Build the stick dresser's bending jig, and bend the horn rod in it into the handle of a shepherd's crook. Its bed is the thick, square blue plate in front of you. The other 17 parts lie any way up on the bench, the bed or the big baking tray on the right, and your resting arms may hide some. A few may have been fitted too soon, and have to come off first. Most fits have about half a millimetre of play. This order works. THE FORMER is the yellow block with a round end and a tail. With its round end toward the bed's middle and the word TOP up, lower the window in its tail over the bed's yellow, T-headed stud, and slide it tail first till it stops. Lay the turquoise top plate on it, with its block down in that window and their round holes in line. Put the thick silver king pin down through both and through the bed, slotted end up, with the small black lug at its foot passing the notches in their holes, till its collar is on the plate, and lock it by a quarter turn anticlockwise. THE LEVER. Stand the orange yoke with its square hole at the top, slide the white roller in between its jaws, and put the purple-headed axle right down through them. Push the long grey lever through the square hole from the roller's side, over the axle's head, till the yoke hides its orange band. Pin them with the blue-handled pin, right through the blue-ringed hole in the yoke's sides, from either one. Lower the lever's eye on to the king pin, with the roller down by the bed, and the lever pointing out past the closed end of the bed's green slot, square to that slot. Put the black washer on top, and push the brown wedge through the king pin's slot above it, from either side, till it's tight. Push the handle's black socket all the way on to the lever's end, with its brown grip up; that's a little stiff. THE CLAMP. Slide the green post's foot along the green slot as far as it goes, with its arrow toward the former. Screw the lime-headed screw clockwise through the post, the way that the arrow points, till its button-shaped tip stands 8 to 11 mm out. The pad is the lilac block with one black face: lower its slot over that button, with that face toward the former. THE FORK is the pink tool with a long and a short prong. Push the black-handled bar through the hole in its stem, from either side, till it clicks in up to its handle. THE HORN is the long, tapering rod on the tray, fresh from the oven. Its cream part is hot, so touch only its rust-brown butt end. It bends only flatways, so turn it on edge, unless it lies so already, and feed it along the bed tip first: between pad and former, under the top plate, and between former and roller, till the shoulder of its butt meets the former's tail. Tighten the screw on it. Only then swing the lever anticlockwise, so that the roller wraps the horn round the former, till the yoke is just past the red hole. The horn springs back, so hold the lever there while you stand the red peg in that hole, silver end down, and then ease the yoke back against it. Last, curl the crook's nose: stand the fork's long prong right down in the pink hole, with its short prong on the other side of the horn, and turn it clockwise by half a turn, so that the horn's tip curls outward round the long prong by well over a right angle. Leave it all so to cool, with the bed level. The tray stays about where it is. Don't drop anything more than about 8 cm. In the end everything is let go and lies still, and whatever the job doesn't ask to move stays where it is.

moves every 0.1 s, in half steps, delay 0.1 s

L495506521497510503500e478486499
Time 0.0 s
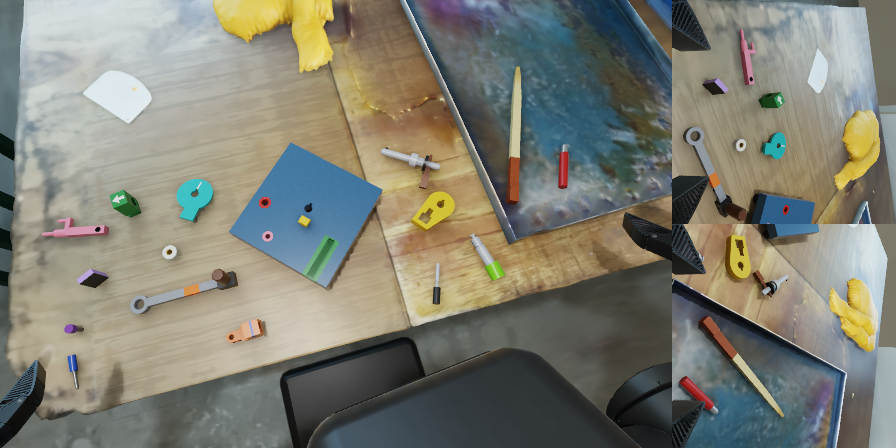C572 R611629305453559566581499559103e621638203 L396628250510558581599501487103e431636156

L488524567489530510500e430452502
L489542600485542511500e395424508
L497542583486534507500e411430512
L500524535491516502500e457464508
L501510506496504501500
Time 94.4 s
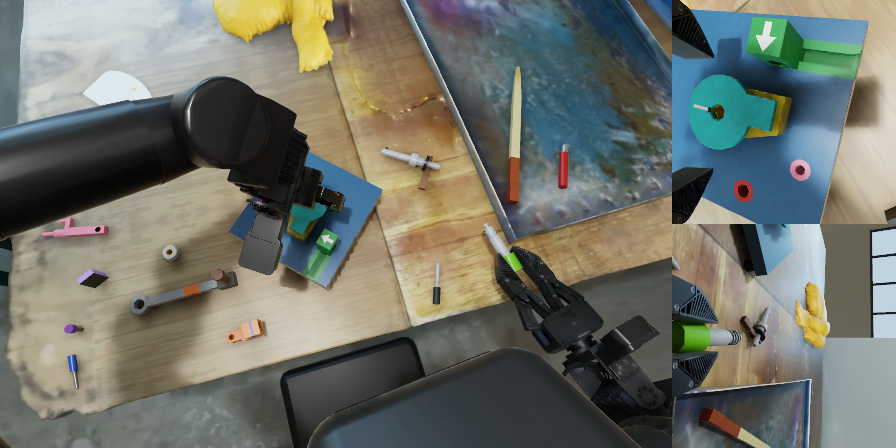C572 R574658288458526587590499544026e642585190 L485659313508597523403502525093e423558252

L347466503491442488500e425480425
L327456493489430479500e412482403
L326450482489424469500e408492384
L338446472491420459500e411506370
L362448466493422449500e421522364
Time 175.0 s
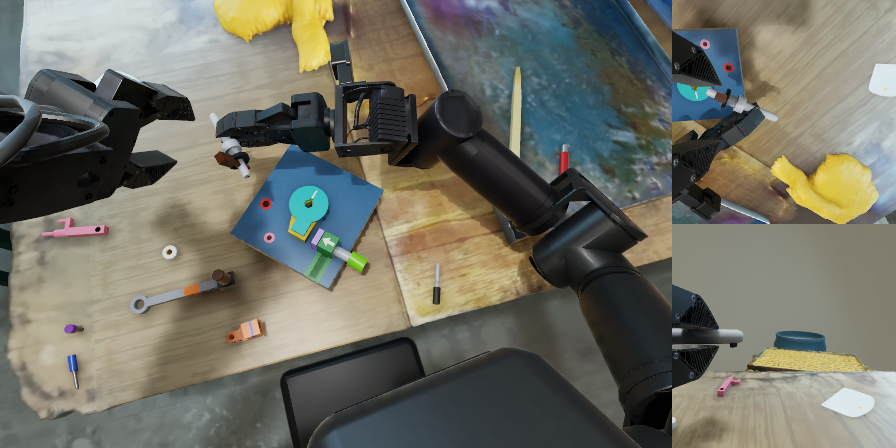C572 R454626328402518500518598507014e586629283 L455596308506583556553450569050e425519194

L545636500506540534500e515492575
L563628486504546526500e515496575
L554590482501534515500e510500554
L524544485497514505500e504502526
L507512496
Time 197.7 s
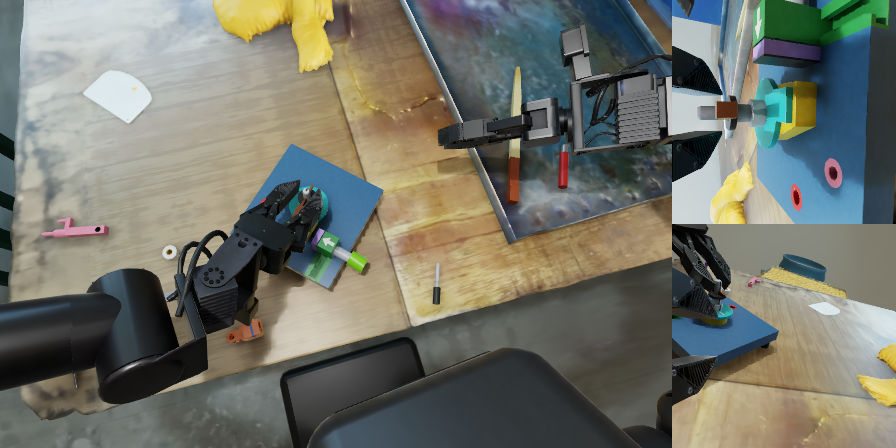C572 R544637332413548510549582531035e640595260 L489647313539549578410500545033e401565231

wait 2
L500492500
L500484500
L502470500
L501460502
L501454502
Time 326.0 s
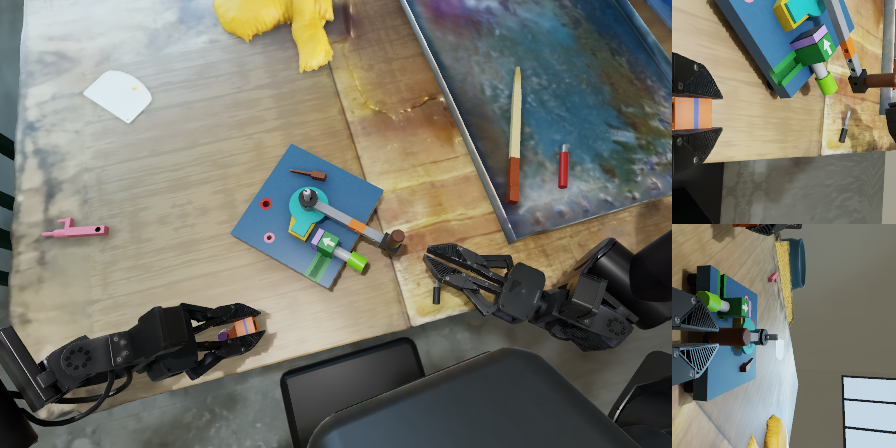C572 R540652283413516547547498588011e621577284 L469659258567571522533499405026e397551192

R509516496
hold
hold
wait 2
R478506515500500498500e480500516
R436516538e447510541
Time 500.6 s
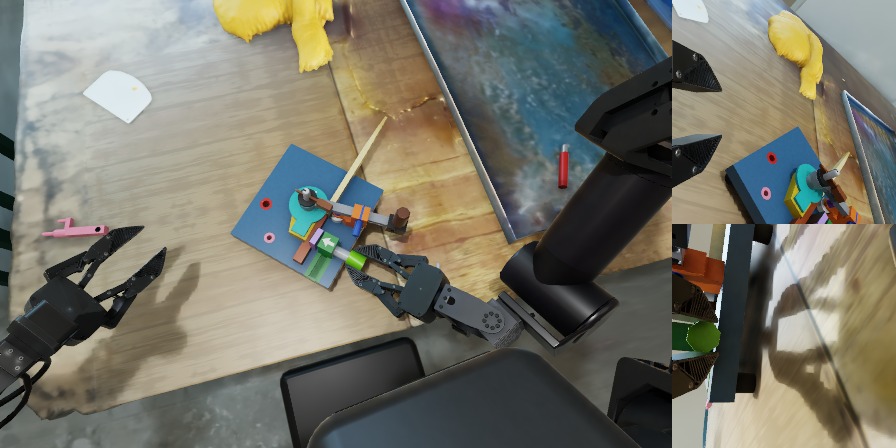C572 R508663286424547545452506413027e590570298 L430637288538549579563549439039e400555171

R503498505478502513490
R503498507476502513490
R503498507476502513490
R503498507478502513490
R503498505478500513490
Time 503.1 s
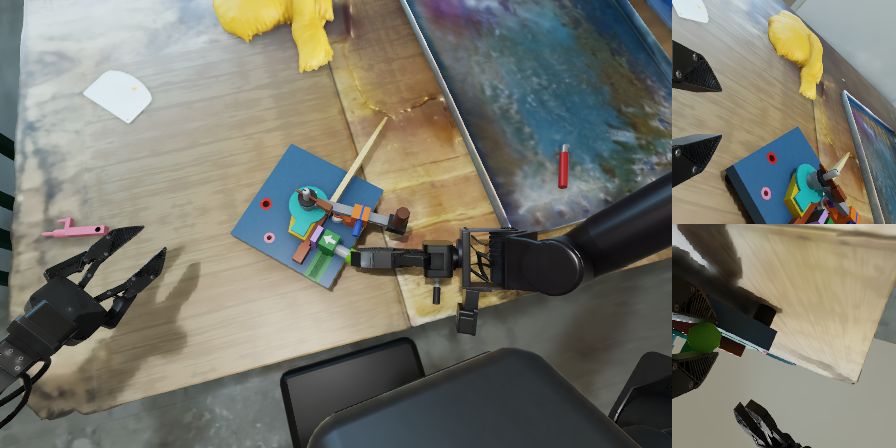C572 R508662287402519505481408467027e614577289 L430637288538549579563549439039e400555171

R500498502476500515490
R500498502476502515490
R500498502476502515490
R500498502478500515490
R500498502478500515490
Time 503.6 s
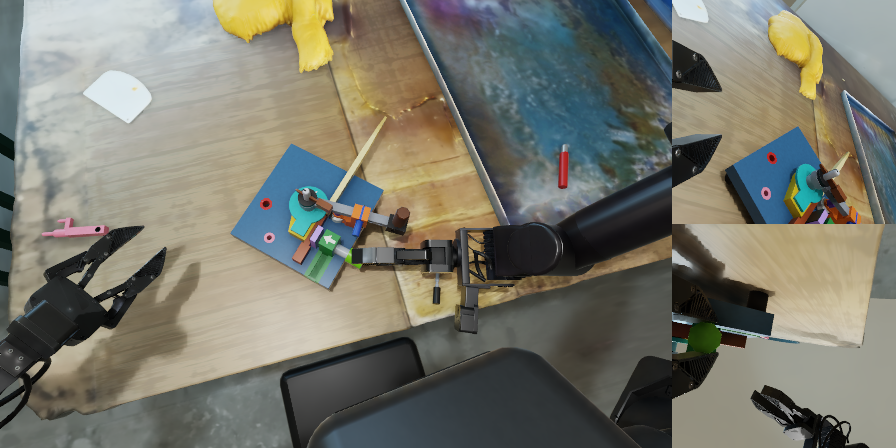C572 R508662287400507502492401488027e614582290 L430637288538549579563549439039e400555171

R500498502476500513490
R500498502476500513490
R500498502486500509490
hold
hold
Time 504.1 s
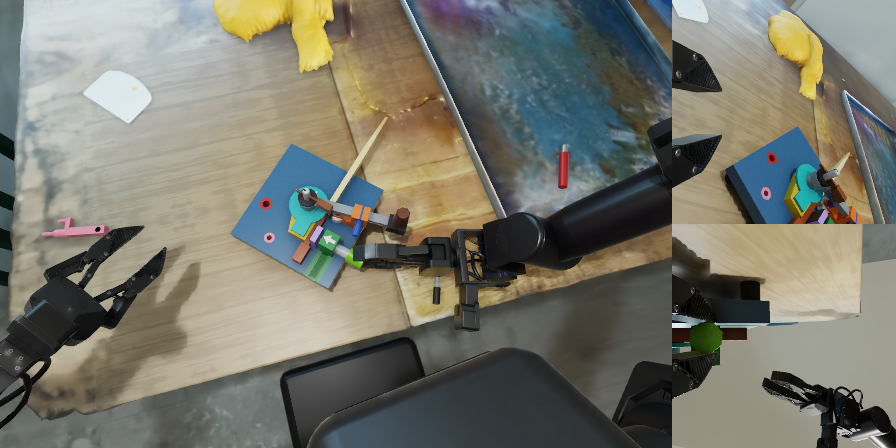C572 R508662287400500502500400503026e612586290 L430637288538549579563549439039e400555171

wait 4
R498498500502500500515
R498498500502500500515
R500498500500500500513
R501502496500500500506
hold
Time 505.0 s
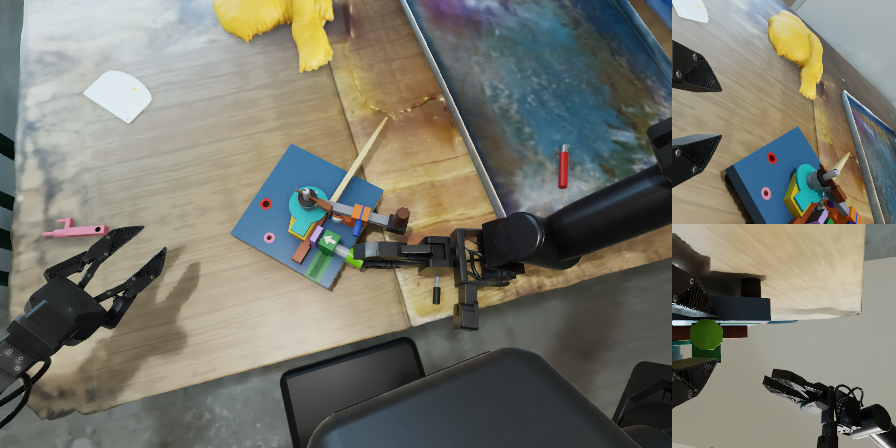C572 R507662287400499502501400503039e612586290 L430637288538549579563549439039e400555171

hold
hold
hold
R502502499512500491500
R502504499526498484500
R501496502531500483500
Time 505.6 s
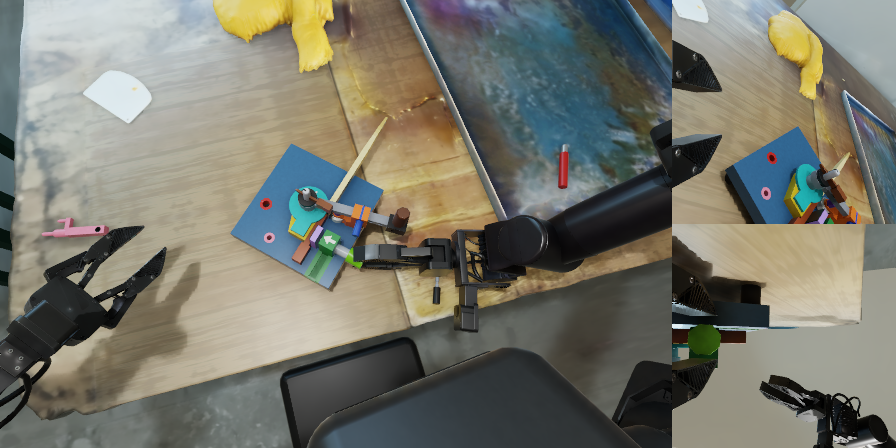C572 R508663287400505502495400493040e613584290 L430637288538549579563549439039e400555171

R501494504533500483500
R500494502533500483500
R500496502533502481500
R500496500533500483500
R500494500533500483500
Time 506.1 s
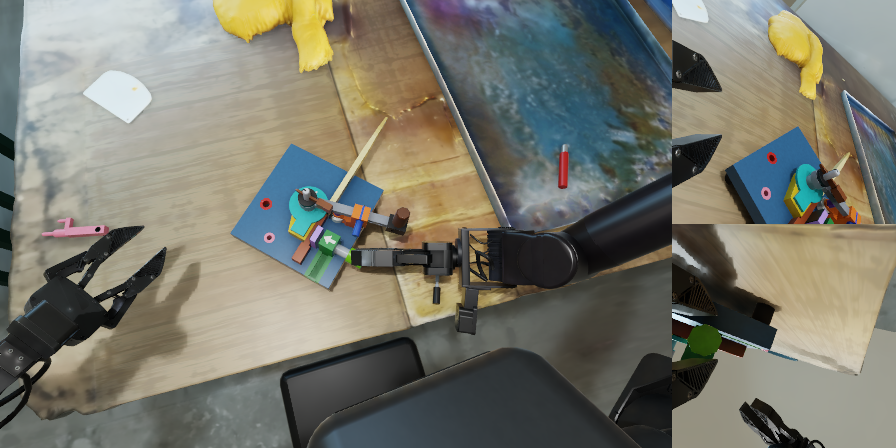C572 R508663287402521506479409464040e615577289 L430637288538549579563549439039e400555171

R500498500533500483500
R500496498531500483500
R502500499531500481500
R500498498533500483500
R500500498531500483500
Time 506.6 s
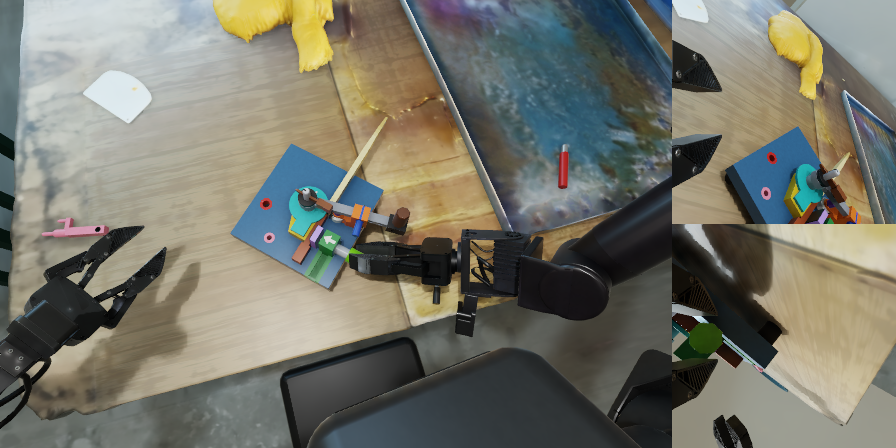C572 R507662288407533515465429439040e610572291 L430637288538549579563549439039e400555171

R501502496531500481500
R501502496531498481500
R501502496531498481500
R502502499533500481500
R500500498531500483500
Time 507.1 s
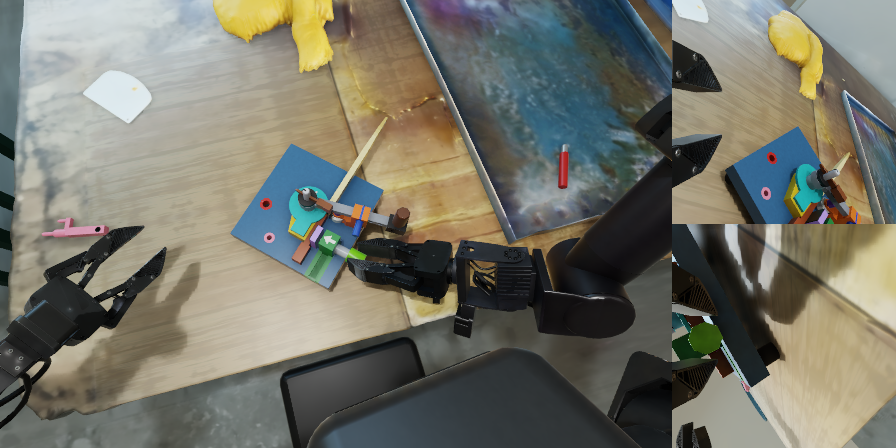C572 R508662287414543527455457422040e600569295 L430637288538549579563549439039e400555171

R500504498531498483500
R496500499533498483500
R496500499533498483500
R495500497531498483500
R495498497531498483500
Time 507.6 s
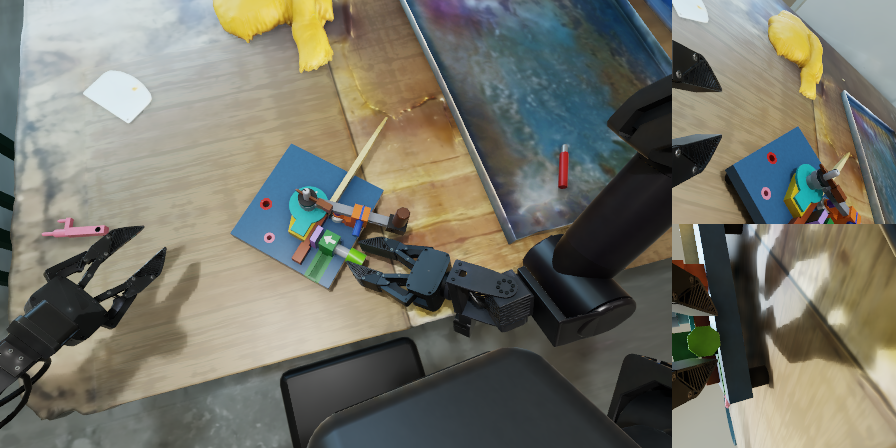C572 R508663288422547540450490414040e593569297 L430637288538549579563549439039e400555171

R493498494533498483500
R493498494533498483500
R494498492531498483500
R494498492517498490460
R494500492504496499460
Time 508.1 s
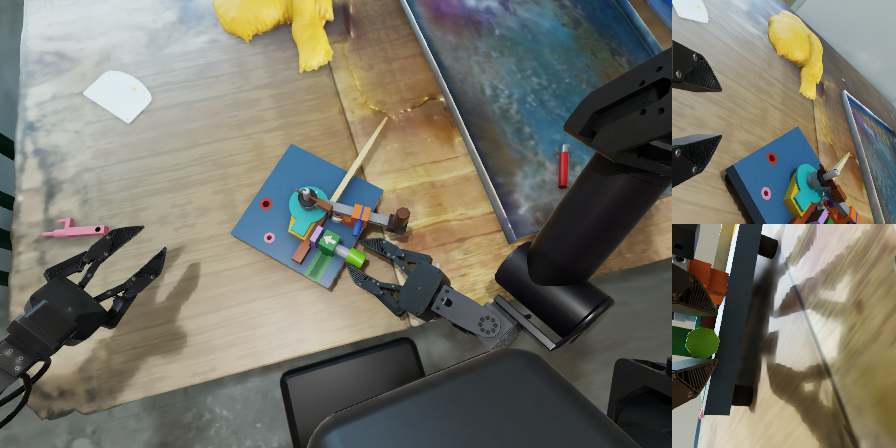C572 R508663287428546552451519415031e585570298 L430637288538549579563549439039e400555171

R498500500500500500470
R500500502500500500473
R500500502500500500473
R500500502500500500473
hold
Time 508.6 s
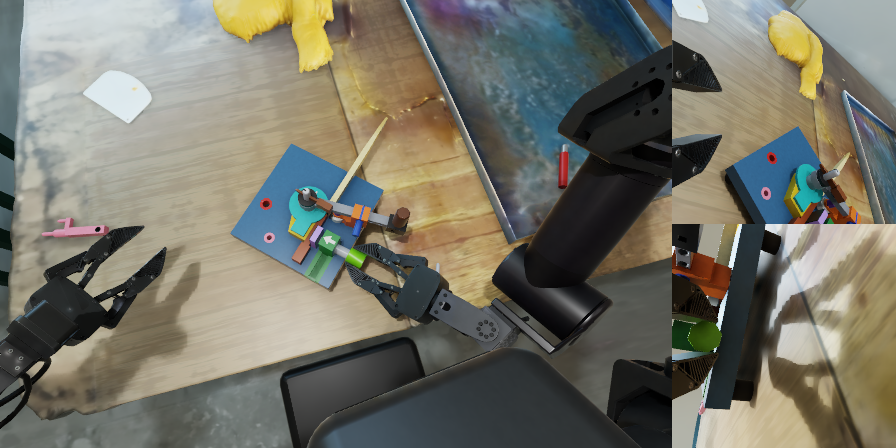C572 R508663287428546552451519415028e585570298 L430637288538549579563549439039e400555171

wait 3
R500500500
R500500498
R499500498488500506490
R499500498479500511490
R500498500476500513490
R500498500476500513490
R502498500478500513490
R501498502476502513490
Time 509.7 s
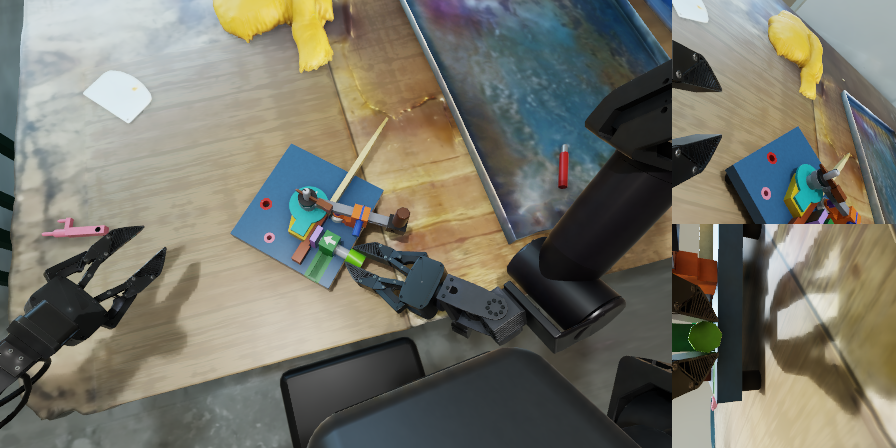C572 R507663286422547542451496413027e591569297 L430637288538549579563549439039e400555171

R502498500476502513490
R502498500476500513490
R501498502476500515490
R500498502476502513490
R500498500476502513490
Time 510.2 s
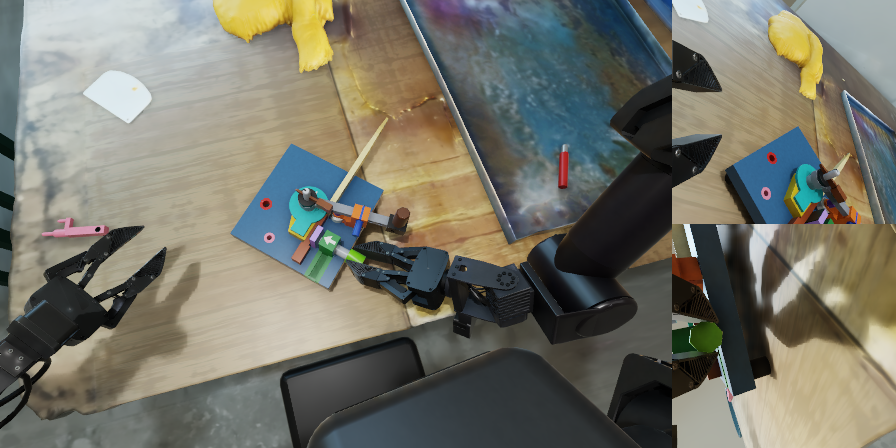C572 R507663286417546531453471417026e595568296 L430637288538549579563549439039e400555171

R500496500476502513490
R500500500500500500490
R500500500500500500490
R499502498493500503490
R502500499
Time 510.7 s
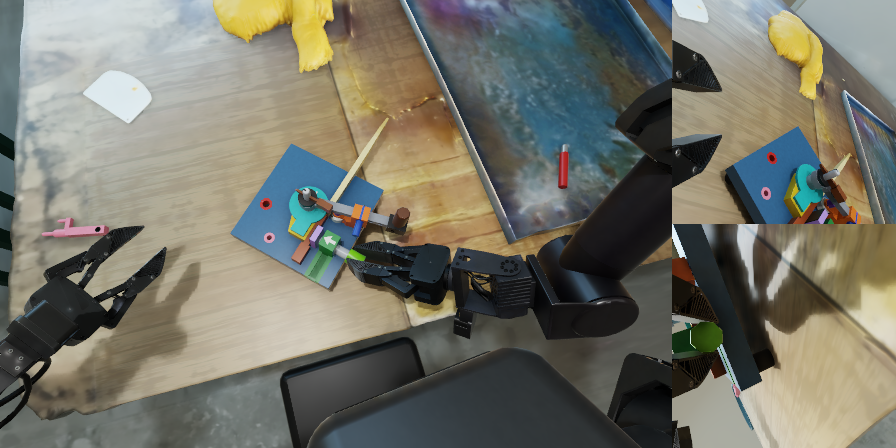C572 R507663286415545527454462420026e596568296 L430637288538549579563549439039e400555171

R502498499
hold
hold
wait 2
R502500499500500500522
R502500499500500500522
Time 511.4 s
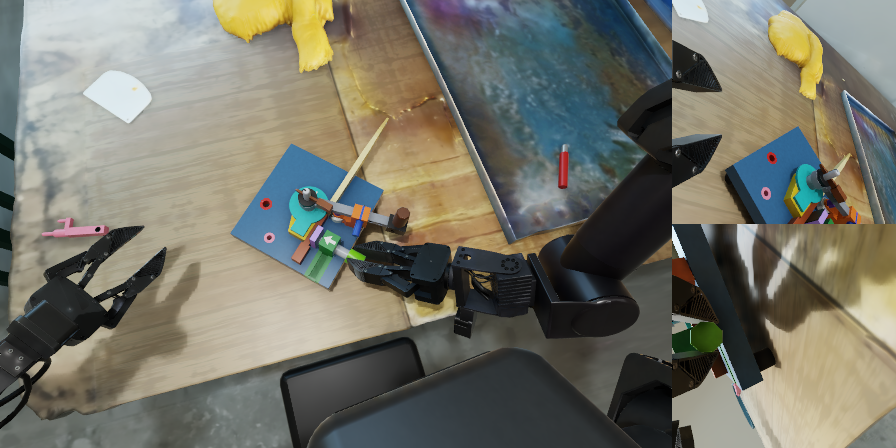C572 R507662287415545527454462420027e596568296 L430637288538549579563549439039e400555171

R502500499500500500520
R499500498500500500509
hold
R499500496
hold
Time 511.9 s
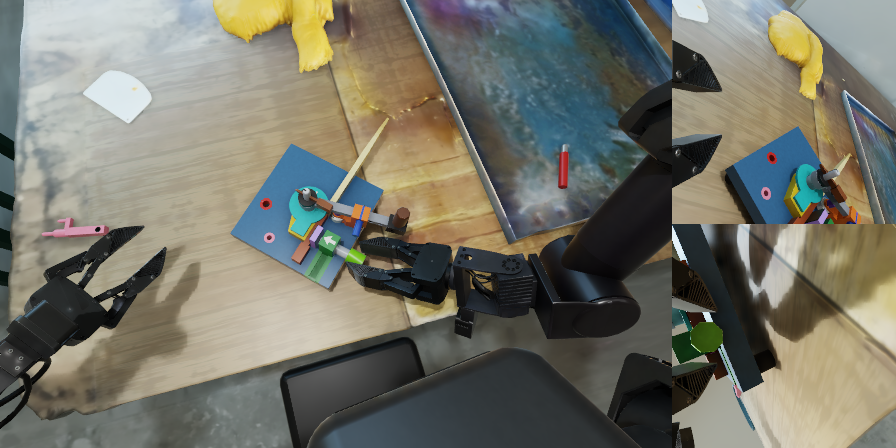C572 R508662287415545528454462420047e597568296 L430637288538549579563549439039e400555171

hold
hold
R500502498
R501504496
R500504498
R502506499
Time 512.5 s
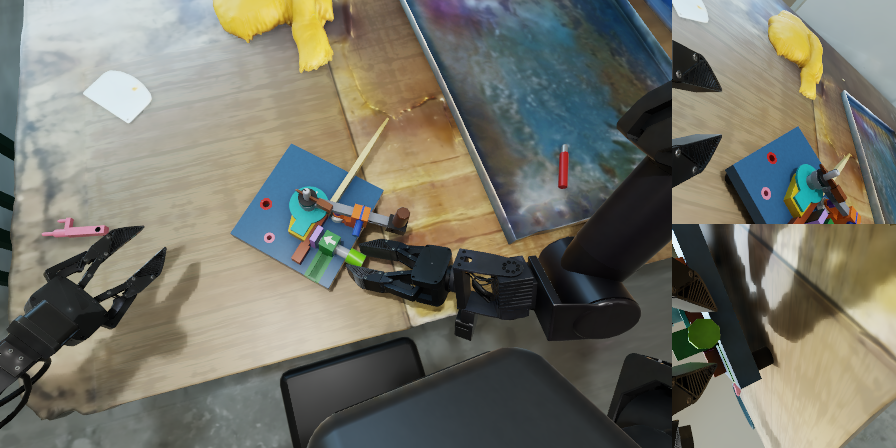C572 R508663286415545527454462420047e597569296 L430637288538549579563549439039e400555171

R502504500
R502504500
hold
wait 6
R500500502486500507493
R498498501474500514493
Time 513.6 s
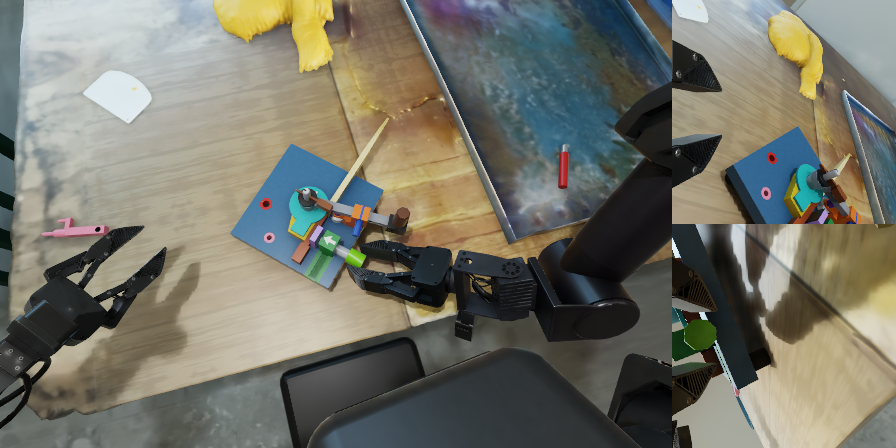C572 R508664285414544525455458421046e598570296 L430637288538549579563549439039e400555171

R501498504469502517494
R500496502469502517500
R497494503469500517500
R495492503469500517500
R496492507471502518500
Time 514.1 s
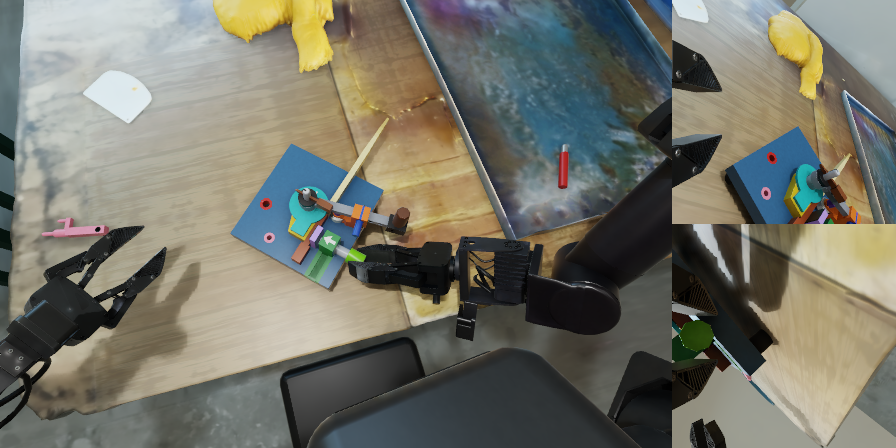C572 R508664285408536513464431438041e604570293 L430637288538549579563549439039e400555171

R496494507471502518500
R496496507471500518500
R496496507471500518500
R496496507471502518500
R497498505469502517500
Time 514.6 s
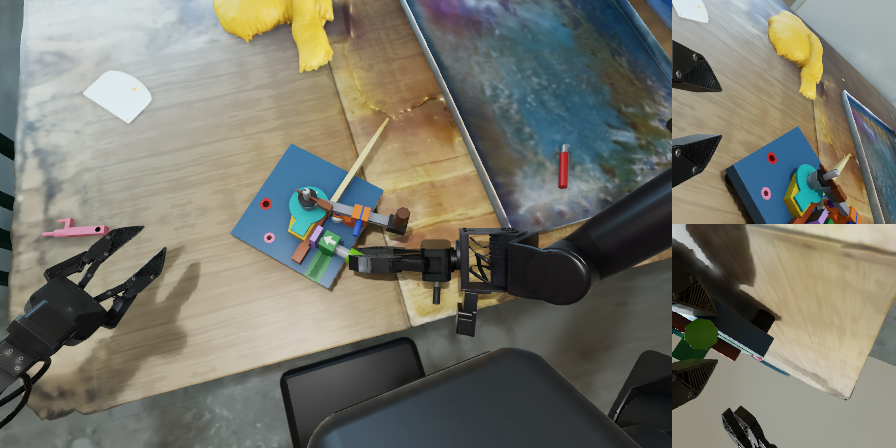C572 R507662286403523506477411460041e611574290 L430637288538549579563549439039e400555171

R499500504481500510500
R499500504
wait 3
R500502500
R500504500
R500504500
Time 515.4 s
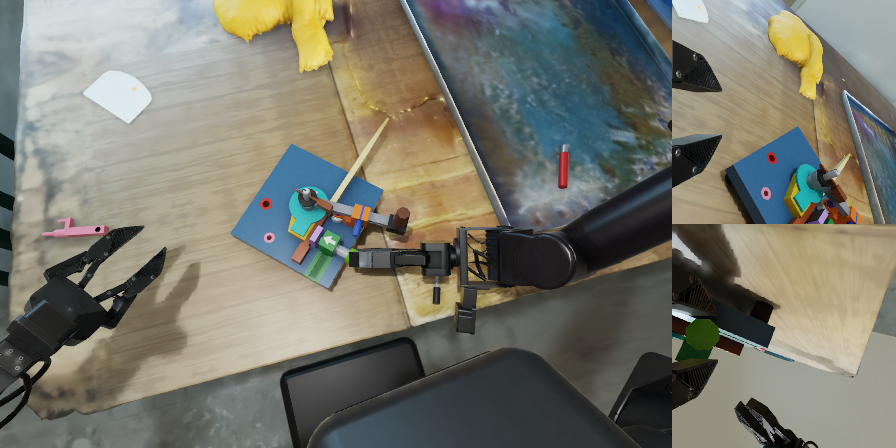C572 R507663286402519504481407467041e613576290 L430637288538549579563549439039e400555171

R500502500500500500460
R500500500500500500460
R500500500502500500470
R500500502502500499474
R500500500500500498474
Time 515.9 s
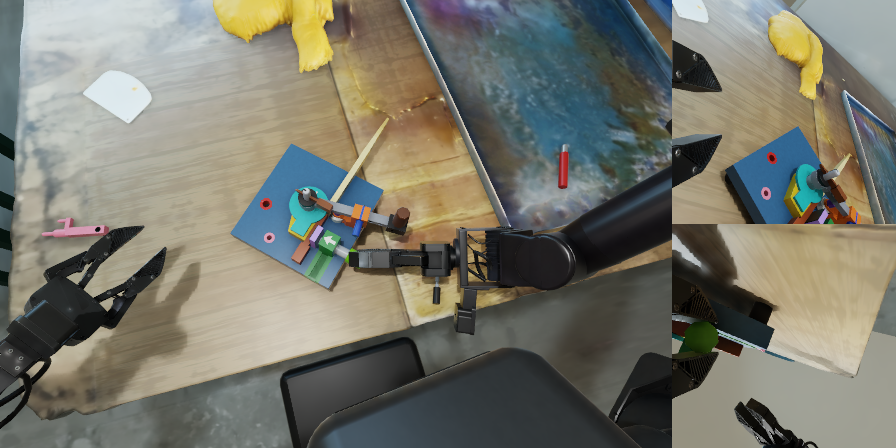C572 R507663286402519504481408467027e613576290 L430637288538549579563549439039e400555171

R500500500500500500474
hold
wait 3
R500502500514500493490
R500502502528500484490
R500502502531502481490
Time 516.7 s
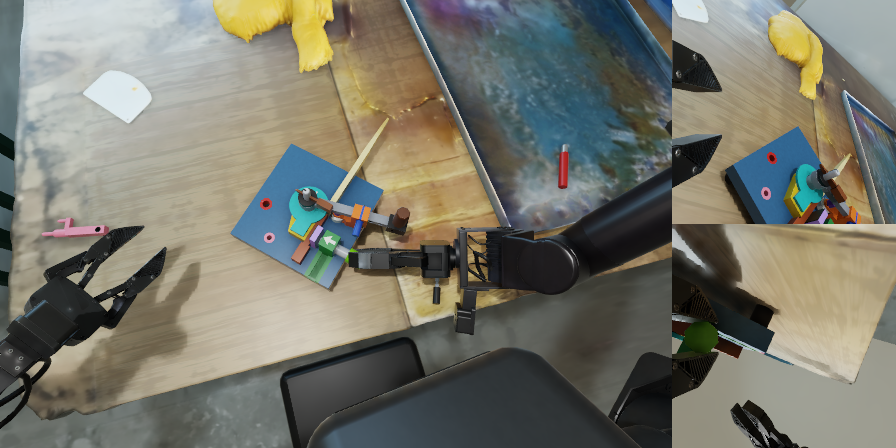C572 R507663286403524506476413458027e611575291 L430637288538549579563549439039e400555171

R501502502531502481490
R503502503533500481490
R503504503533500481490
R503504503531502481490
R503504503531502481490
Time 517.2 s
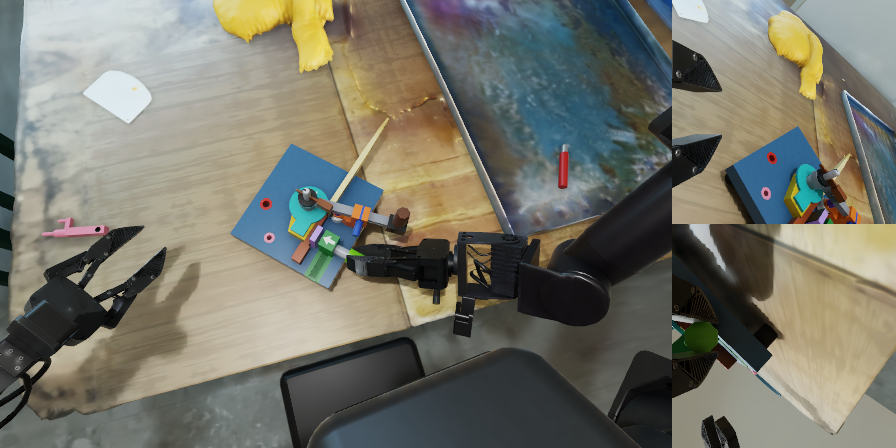C572 R506663286408536515463434435026e604571293 L430637288538549579563549439039e400555171

R503504503531500481490
R503504503531500481490
R505506503533500481490
R505506503533500481490
R503506503531500481490
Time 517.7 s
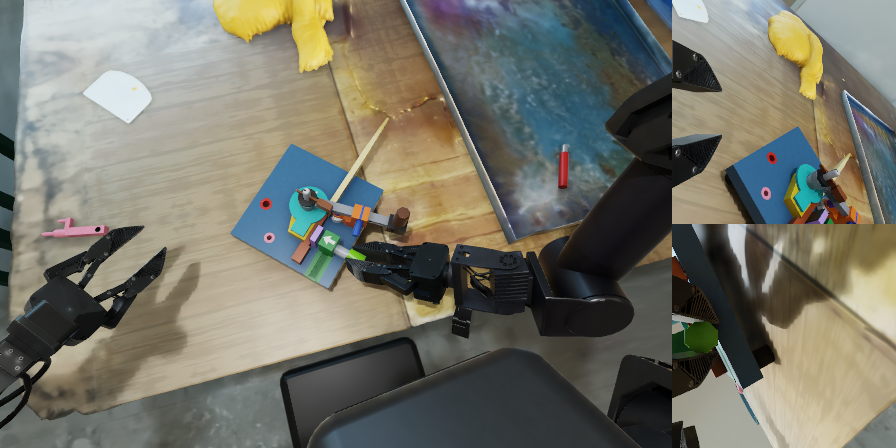C572 R507663287415544528454463419026e593569297 L430637288538549579563549439039e400555171

R503506503531500481490
R503506505533500481490
R505506505533500481490
R503506503519502488490
R503506503505502495490
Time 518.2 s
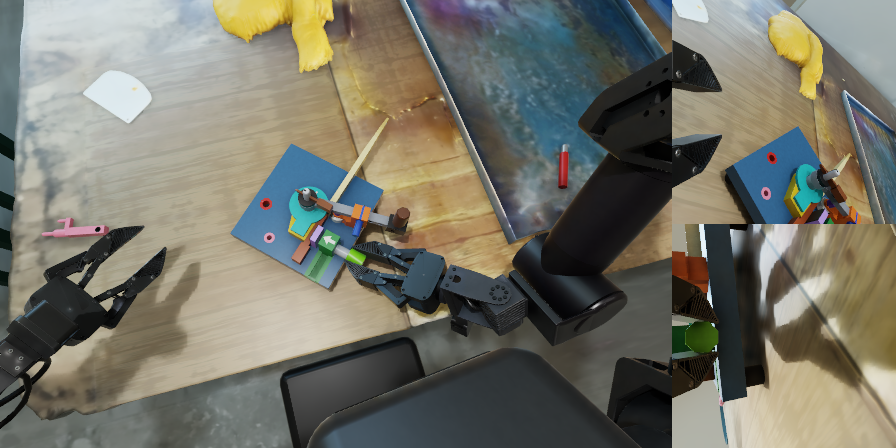C572 R507663287421547540451492413026e587569298 L430637288538549579563549439039e400555171

R503506503
R505506503
R505506503
R505506503
R505506503
R505506503
R505506503 L500500500500500500466
R505506503 L500500500500500500466
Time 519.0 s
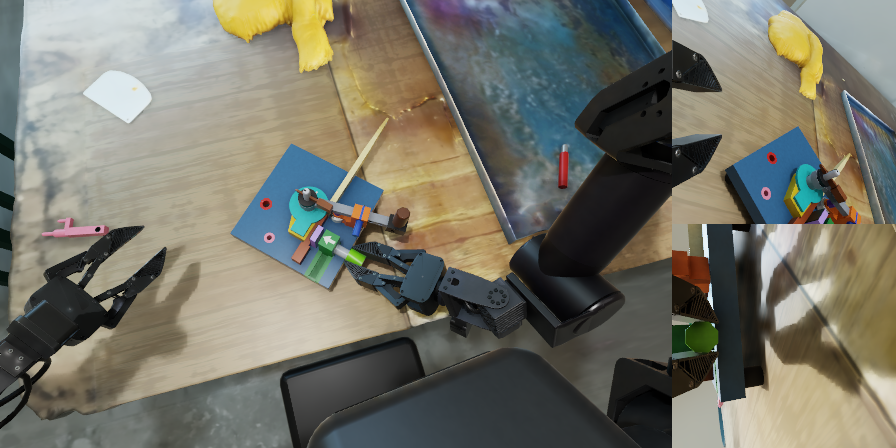C572 R507663287421547540451492413026e587569298 L430637288538549579563549439031e400555171

R505504503 L500500500500500500475
R503504503 L500500500500500500493
R505504503
R505504503
R503504503
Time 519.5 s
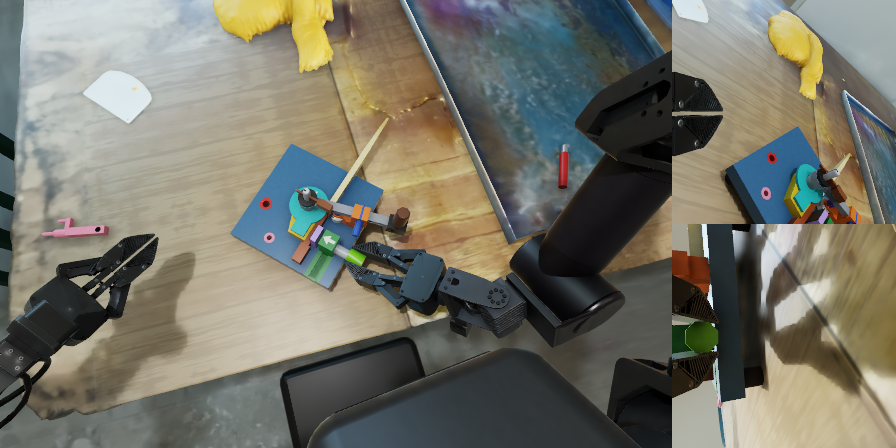C572 R507663287421547540451492413026e587569298 L430637288538549579563549440002e400556170

R503506503
R503504503
R503504503
R503504503
R503504503
R503504503
R503504503
R503504503
R503504503
R503504503 Le500502498
R503504503 L504498501502500499500e499508496
R503504503 L510498502505502497500e496520491
R503504503 L516498504506502493500e493532488
R503504503 L523496507506504491500e491542488
R503504503 L530496511509506490500e488550489
R503504503 L542494514511508488500e487558495
